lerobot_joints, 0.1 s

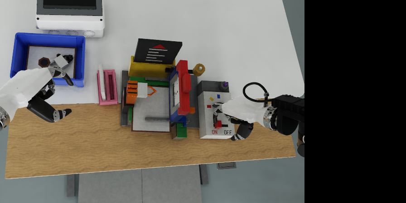R joints 102 -24 -49 114 -36 -20 -23, 276 -116 113, -57 45 -69, 76 60 -25, 56, tips -115 105 153, -126 179 163, -106 114 121, -122 112 104, -143 110 95. L joints -38 77 -10 -103 61 11 -12, 336 284 209, -2 -85 -53, 100 -3 1, 54, tips 47 102 186, 50 188 197, 52 125 145, 71 129 131, 93 133 126. Camera 153 203 774, 29 -17 -94, -4 -98 17
{"right_j1.pos": 102.0, "right_j2.pos": -24.5, "right_j3.pos": -49.1, "right_j4.pos": 114.3, "right_j5.pos": -35.7, "right_j6.pos": -20.4, "right_j7.pos": -23.1, "right_grip.pos": 61, "right_thumb_x.pos": -114.7, "right_thumb_y.pos": 105.1, "right_thumb_z.pos": 152.7, "right_index_x.pos": -125.9, "right_index_y.pos": 179.5, "right_index_z.pos": 163.1, "right_middle_x.pos": -106.3, "right_middle_y.pos": 114.1, "right_middle_z.pos": 121.0, "right_ring_x.pos": -122.1, "right_ring_y.pos": 112.1, "right_ring_z.pos": 104.3, "right_little_x.pos": -143.5, "right_little_y.pos": 110.1, "right_little_z.pos": 95.4, "left_j1.pos": -37.7, "left_j2.pos": 77.4, "left_j3.pos": -9.8, "left_j4.pos": -103.4, "left_j5.pos": 61.1, "left_j6.pos": 11.1, "left_j7.pos": -12.4, "left_grip.pos": 56, "left_thumb_x.pos": 47.3, "left_thumb_y.pos": 101.7, "left_thumb_z.pos": 186.5, "left_index_x.pos": 50.0, "left_index_y.pos": 188.4, "left_index_z.pos": 196.6, "left_middle_x.pos": 52.3, "left_middle_y.pos": 124.7, "left_middle_z.pos": 144.6, "left_ring_x.pos": 70.6, "left_ring_y.pos": 129.5, "left_ring_z.pos": 131.2, "left_little_x.pos": 92.7, "left_little_y.pos": 133.2, "left_little_z.pos": 125.8}

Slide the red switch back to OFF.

{"right_j1.pos": 101.8, "right_j2.pos": -24.4, "right_j3.pos": -49.3, "right_j4.pos": 114.2, "right_j5.pos": -35.9, "right_j6.pos": -20.4, "right_j7.pos": -23.1, "right_grip.pos": 66, "right_thumb_x.pos": -114.3, "right_thumb_y.pos": 105.8, "right_thumb_z.pos": 152.7, "right_index_x.pos": -125.9, "right_index_y.pos": 178.6, "right_index_z.pos": 163.3, "right_middle_x.pos": -106.3, "right_middle_y.pos": 114.1, "right_middle_z.pos": 121.0, "right_ring_x.pos": -122.0, "right_ring_y.pos": 112.1, "right_ring_z.pos": 104.2, "right_little_x.pos": -143.4, "right_little_y.pos": 110.1, "right_little_z.pos": 95.4, "left_j1.pos": -37.7, "left_j2.pos": 77.4, "left_j3.pos": -9.8, "left_j4.pos": -103.4, "left_j5.pos": 61.1, "left_j6.pos": 11.1, "left_j7.pos": -12.4, "left_grip.pos": 61, "left_thumb_x.pos": 47.4, "left_thumb_y.pos": 102.3, "left_thumb_z.pos": 186.5, "left_index_x.pos": 50.1, "left_index_y.pos": 187.7, "left_index_z.pos": 196.7, "left_middle_x.pos": 52.3, "left_middle_y.pos": 124.7, "left_middle_z.pos": 144.6, "left_ring_x.pos": 70.6, "left_ring_y.pos": 129.5, "left_ring_z.pos": 131.2, "left_little_x.pos": 92.7, "left_little_y.pos": 133.2, "left_little_z.pos": 125.8}
